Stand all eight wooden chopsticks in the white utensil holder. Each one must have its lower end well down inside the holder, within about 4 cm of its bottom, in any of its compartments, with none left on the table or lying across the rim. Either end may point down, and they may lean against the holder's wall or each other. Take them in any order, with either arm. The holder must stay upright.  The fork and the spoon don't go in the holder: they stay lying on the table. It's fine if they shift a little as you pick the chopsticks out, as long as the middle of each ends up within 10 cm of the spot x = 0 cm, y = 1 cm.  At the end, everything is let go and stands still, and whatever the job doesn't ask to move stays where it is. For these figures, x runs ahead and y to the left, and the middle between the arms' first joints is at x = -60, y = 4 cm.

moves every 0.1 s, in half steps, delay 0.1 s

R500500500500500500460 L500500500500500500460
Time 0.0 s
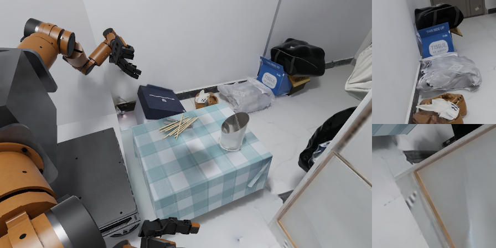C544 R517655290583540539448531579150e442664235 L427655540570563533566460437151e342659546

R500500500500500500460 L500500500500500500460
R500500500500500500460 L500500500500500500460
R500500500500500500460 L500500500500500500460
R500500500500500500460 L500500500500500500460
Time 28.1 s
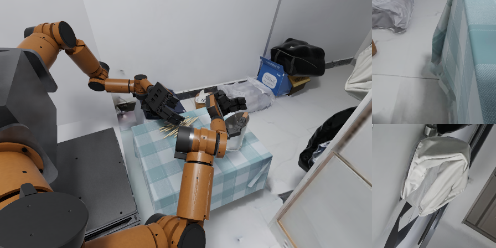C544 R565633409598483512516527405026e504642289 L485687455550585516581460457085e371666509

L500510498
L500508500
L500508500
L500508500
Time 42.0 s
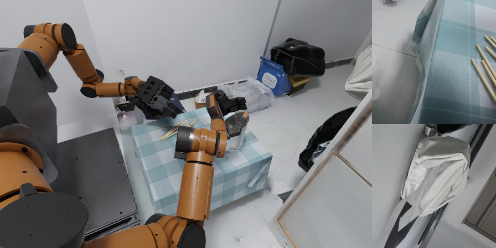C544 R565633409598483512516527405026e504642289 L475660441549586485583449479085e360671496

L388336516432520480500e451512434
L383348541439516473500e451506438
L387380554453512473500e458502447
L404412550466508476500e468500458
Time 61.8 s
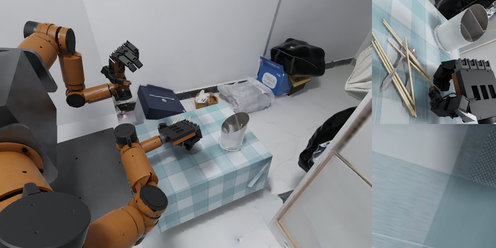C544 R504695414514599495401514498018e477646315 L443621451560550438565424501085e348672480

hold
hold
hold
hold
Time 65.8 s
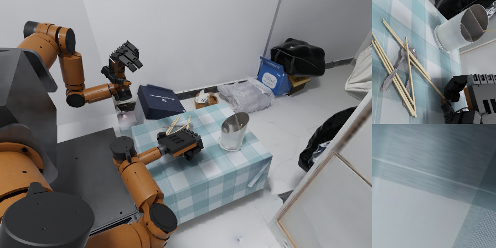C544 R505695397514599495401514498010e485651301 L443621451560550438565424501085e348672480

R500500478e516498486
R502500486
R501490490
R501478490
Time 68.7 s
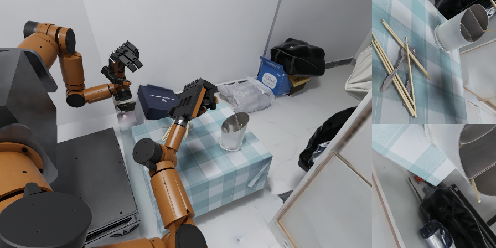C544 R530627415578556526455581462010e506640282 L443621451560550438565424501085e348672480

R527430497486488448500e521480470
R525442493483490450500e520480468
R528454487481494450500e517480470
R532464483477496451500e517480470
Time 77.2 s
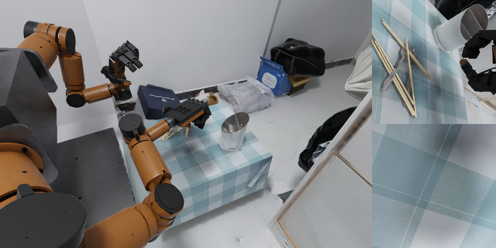C544 R513670418524597502403524493025e489639313 L443621451560550438565424501085e348672480

R474550461490514515500e487502511
R477538467493510511500e491502505
R485526476495508508500e494502503
R491516487498504504500e496502504
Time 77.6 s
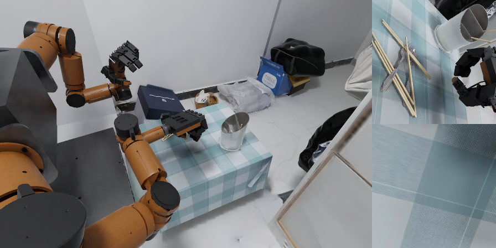C544 R509679411515599495401515501025e486640314 L443621451560550438565424501085e348672480

R496506496e498500500
hold
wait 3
R500512504
R499522506
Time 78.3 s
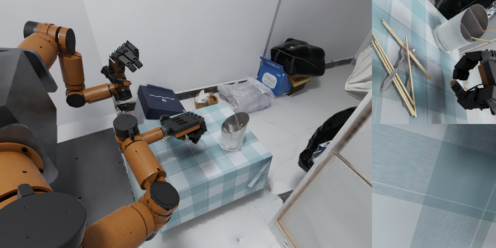C544 R509680411514599495401514501025e485641314 L443621451560550438565424501085e348672480

R499526506
R499526508e474526495
R499526508e472528495
R499530506
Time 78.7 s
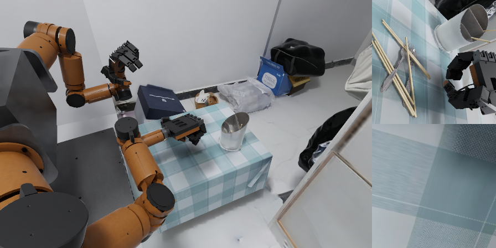C544 R509686413514599495401515501025e482644314 L443621451560550438565424501085e348672480

R499524506
R499522506
R500514504
R500512504
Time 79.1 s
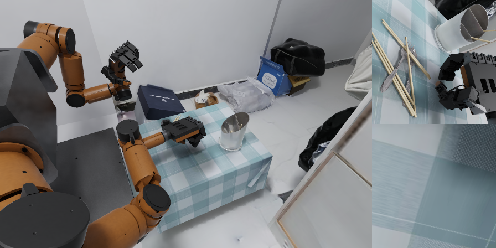C544 R509690414514599495401514501025e479645315 L443621451560550438565424501085e348672480

R501514506
R500514504
R500514504
R500514504
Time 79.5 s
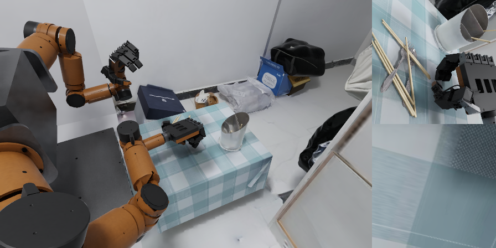C544 R509693415514599495401514501025e477645316 L443621451560550438565424501085e348672480

R500508504
R501502506
R501500508500498500500
R501500508
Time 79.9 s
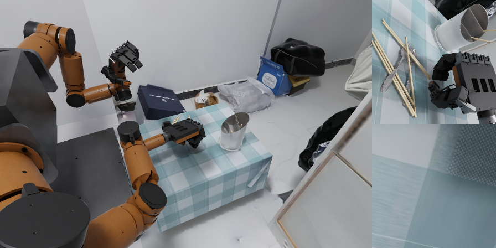C544 R508694416514599495401514501025e476645316 L443621451560550438565424501085e348672480

R503500508
R501500506500498500500
R499500506
R501500506
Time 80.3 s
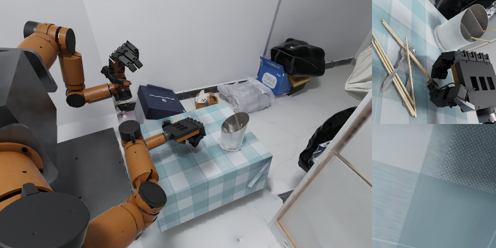C544 R509694418514599495401514500025e476645317 L443621451560550438565424501085e348672480

R501500506500498500500
R502500504
R502500504
R502500504
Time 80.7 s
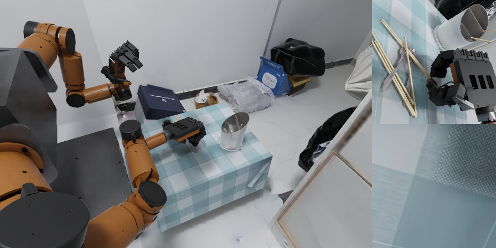C544 R509694419514599495401514499025e476645317 L443621451560550438565424501085e348672480

R500500504500498500500
R500500504
R502500504
R502500504
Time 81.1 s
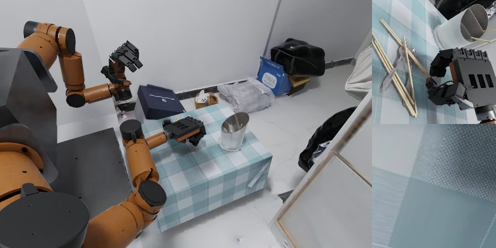C544 R509695420514599495401514498025e476644318 L443621451560550438565424501085e348672480

R500500504500498500500
R500500504
R502500504
R502500504
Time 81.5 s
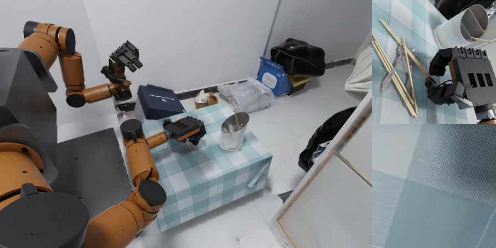C544 R509695421515599495401514497025e476644318 L443621451560550438565424501085e348672480

R502500504500498500500
hold
hold
hold
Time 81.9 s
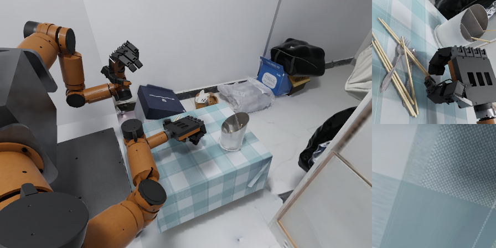C544 R509695421515599495401514496025e476644318 L443621451560550438565424501085e348672480

hold
R502500504
R505500509500498500500
R505500511
R505500509500498500500
R503500508
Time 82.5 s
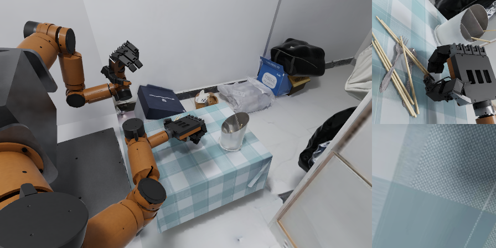C544 R510695423515599495401514495025e476643319 L443621451560550438565424501085e348672480

R505500507500498500500
R503500506500496500500
R506502505
R506500505
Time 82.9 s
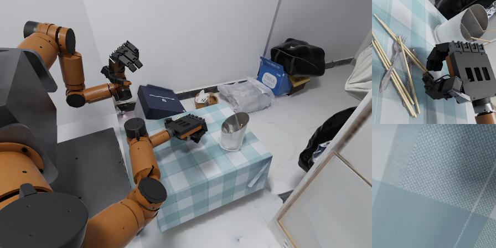C544 R511695424515599496401514493025e476643319 L443621451560550438565424501085e348672480

R504500504500498500500
R502500504
R502500502
R502500504
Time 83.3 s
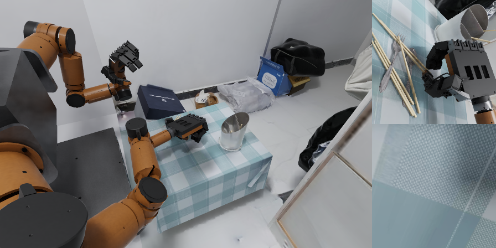C544 R512695425515599496401514492025e477642319 L443621451560550438565424501085e348672480

R502500504500498500500
R502500504
R504500504
R502500504500498500500
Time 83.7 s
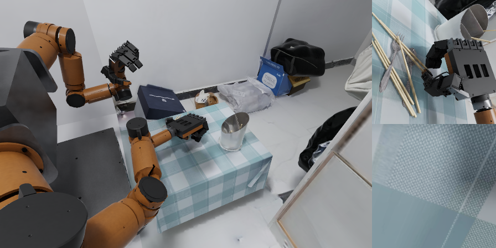C544 R512695426515599496401514491025e477642320 L443621451560550438565424501085e348672480

R502500504
R502500504
R502500504500498500500
R502500504
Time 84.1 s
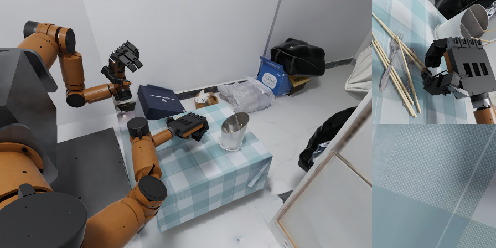C544 R512695427515599496402514490025e477642320 L443621451560550438565424501085e348672480

hold
hold
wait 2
R500502500500500500493
R500502500500500500493
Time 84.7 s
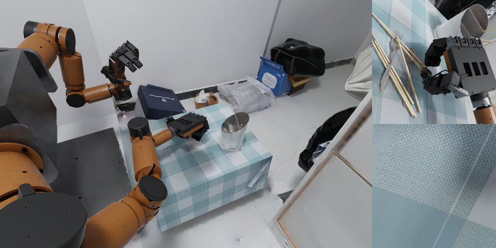C544 R513695427515599496402514490019e477642320 L443621451560550438565424501085e348672480

R500502500500500500492
R500502500500500500493
hold
hold
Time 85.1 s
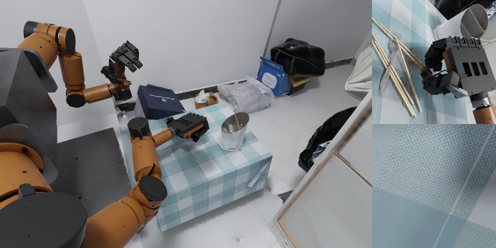C544 R513695427515599496402514490011e477642319 L443621451560550438565424501084e348672480

R501500490
R502500480
R503500474
R503500472
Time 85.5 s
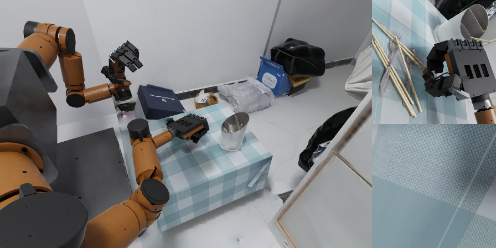C544 R513695424515599496402514489011e479643317 L443621451560550438565424501084e348672480

R503500472
R503500472
R503500472
R503498472
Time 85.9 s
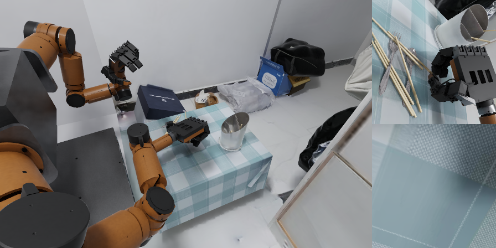C544 R513695418515599496402514489010e483645311 L443621451560550438565424501084e348672480

R502498478
R502500478
R503500474
R503500472
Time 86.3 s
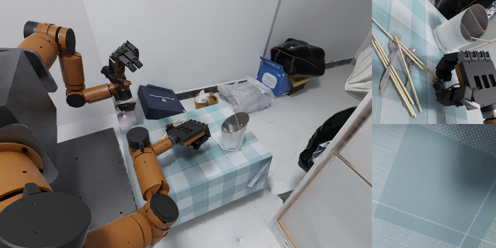C544 R513694413515599496402514489010e486647307 L443621451560550438565424501084e348672480

R503500472
R503500474
R501498474
R502498478
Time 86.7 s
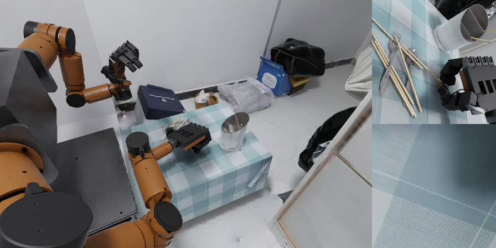C544 R514694407515599496402514489010e489648302 L443621451560550438565424501084e348672480

R502500486
R501490490
R501478490
R501474490
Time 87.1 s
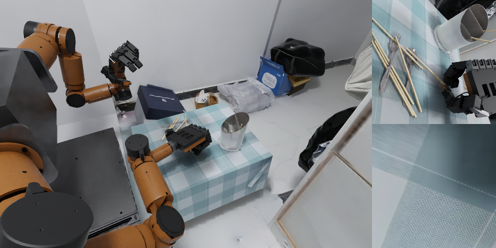C544 R514692404515599496402514489010e490648299 L443621451560550438565424501084e348672480

R501474490
R501474490
R503476490
R503484494
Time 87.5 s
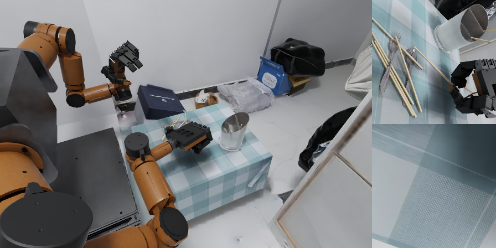C544 R514686402515599496402514489010e492647298 L443621451560550438565424501084e348672480

R500494498e495508493
Re493510493
hold
hold
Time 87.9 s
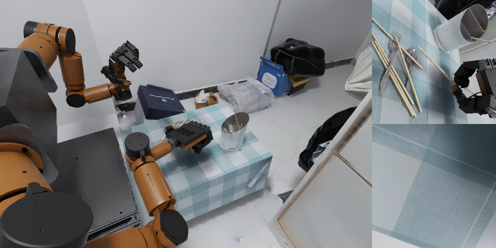C544 R514685402515599496402514490010e492648297 L443621451560550438565424501084e348672480

hold
R502496502500498498500e502498498
R507482513503496494500e502500496
R513464524507492491500e503500494
R517448532511488487500e505500491
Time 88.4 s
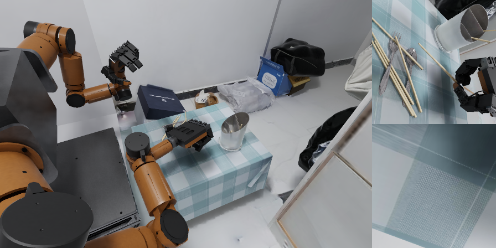C544 R515681405519598500403519486010e493648296 L443621451560550438565424501084e348672480

R522432537514486479500e506500487
R524416541515482473500e506502487
R524402541513480469500e508502483
R522392537514480463500e508502483
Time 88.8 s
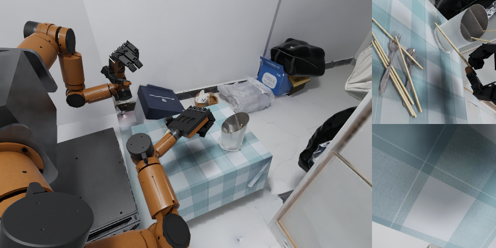C544 R520663414537592514411539476010e494648293 L443621451560550438565424501084e348672480

R519386530513480459500e508502481
R515384524509480455500e510502479
R510384517508480449500e511500477
R507392507502482446500e511502475
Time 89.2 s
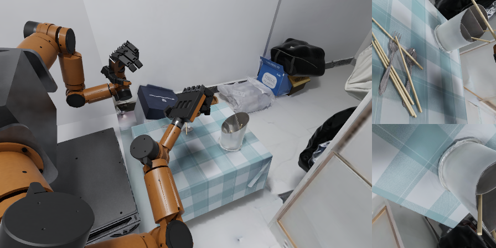C544 R523637420563572529435569468010e496648289 L443621451560550438565424501084e348672480

R504406498496486443500e509502475
R505416492494488441500e509502473
R506434487488492440500e509500473
R512448483483496440500e509500473
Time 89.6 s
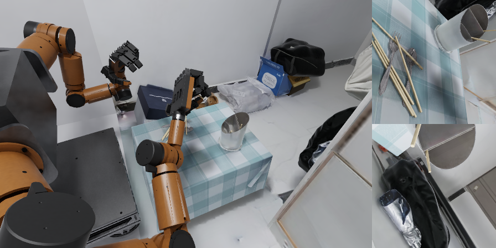C544 R523619419586539533476588458011e498649283 L443621451560550438565424501084e348672480

R518464480480498441500e507500475
R527478475478502443500e507502475
R538492470474508445500e505502476
R546500467471512449500e504502478
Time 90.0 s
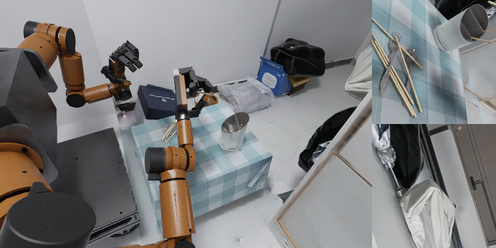C544 R529613414596504528513581443011e500649278 L443621451560550438565424501084e348672480

R552506466471514453500e500506484
R553508462472512461500e502502480
R559512458474516465500e504500480
R559510460477516471500e504500484
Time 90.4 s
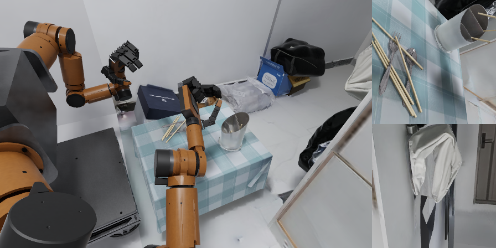C544 R541616406596478519529560425011e500649273 L443621451560550438565424501084e348672480

R552510464479514475500e504500486
R544506467484512482500e501500488
R531504475487510487500e501500492
R518504486493506493500e500500496
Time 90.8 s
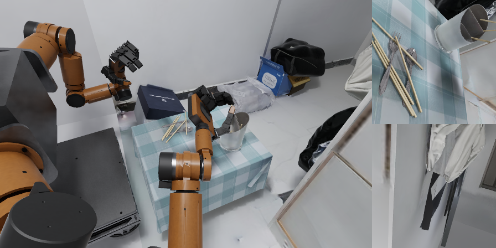C544 R550617399593466514529545415010e501649271 L443621451560550438565424501084e348672480

R507500495e500500498
hold
hold
hold
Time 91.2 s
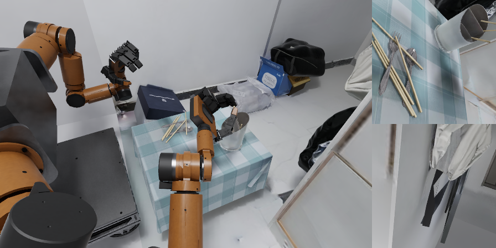C544 R551618399593466514529543415010e501648275 L443621451560550438565424501084e348672480

hold
R504516515496500502500e503496512
R512554552483502508500e507488549
R516590588468504515500e506476591
R513598602460506516500e503462615
R508584591458510513500e499450619
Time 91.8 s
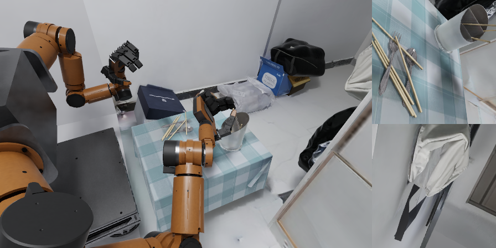C544 R554635414596479517522527406011e502644286 L443621451560550438565424501084e348672480

R507560567465510508500e495450598
R504528541478506502500e495466562
R500508514492502499500e497486524
R498500504
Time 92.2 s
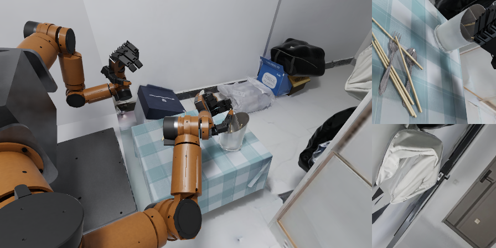C544 R555643423598484515517510402011e501637301 L443621451560550438565424501084e348672480

hold
hold
hold
R500500500500500500515
R500500500500500500515
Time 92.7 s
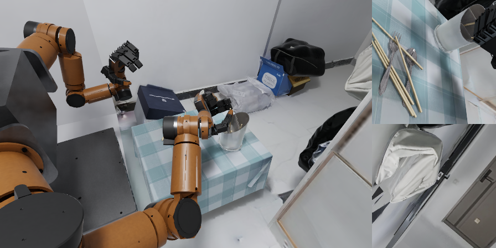C544 R555643423598484515517510402021e501636301 L443621451560550438565424501084e348672480

hold
hold
hold
hold
